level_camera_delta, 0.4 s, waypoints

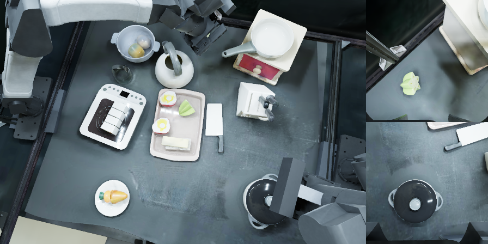R 254 537 -43, -25 96 10, 34 -1 94, 39. L 35 625 397, 44 83 36, 56 6 -82, 63. Camera 712, -1 97 24, 100 1 0

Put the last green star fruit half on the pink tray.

R500500499499499500501 L491507531512493491499
